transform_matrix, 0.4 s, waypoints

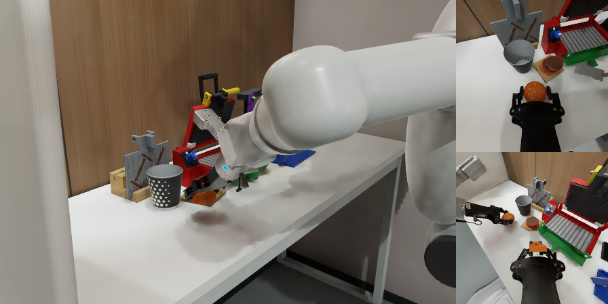R 458 67 123, 61 62 -49, 71 -70 -1, 16. L 482 270 66, 72 -20 -67, -27 -96 -1, 61. Camera -152 909 467, 62 -71 -32, -75 -66 0
right matrix: 0.354 0.712 0.606 0.458 0.345 -0.702 0.623 0.067 0.869 -0.011 -0.494 0.123; gripper: 0.016
left matrix: 0.642 -0.273 0.717 0.482 -0.188 -0.962 -0.197 0.270 0.743 -0.008 -0.669 0.066; gripper: 0.061

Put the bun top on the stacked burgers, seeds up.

right matrix: 0.213 0.785 0.582 0.472 0.262 -0.620 0.740 0.064 0.941 -0.005 -0.338 0.099; gripper: 0.000
left matrix: 0.648 -0.257 0.717 0.482 -0.174 -0.966 -0.189 0.270 0.742 -0.002 -0.671 0.066; gripper: 0.058
